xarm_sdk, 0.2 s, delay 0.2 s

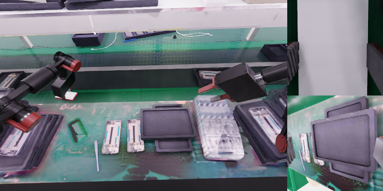R 447 -242 214, 28 60 -75, -8 -76 -64, 70. L 655 477 18, 9 36 -93, 98 -22 1, 55. Base. Head 0 50. Camera 106 1 627, 65 1 -76, -2 -100 -3
right.set_servo_cartesian([447.4, -241.8, 214.4, -139.3, -9.4, -13.8])
right.set_gripper_position(850)
left.set_servo_cartesian([655.0, 476.9, 17.6, 179.6, -21.4, 77.3])
left.set_gripper_position(669)
base.move(0.0, 0.0, 0.0)
head.move(0.0, 49.9)

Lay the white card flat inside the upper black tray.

right.set_servo_cartesian([447.4, -241.8, 214.3, -139.4, -9.3, -13.9])
left.set_servo_cartesian([652.1, 477.4, 37.2, 179.7, -22.0, 76.7])
left.set_gripper_position(591)
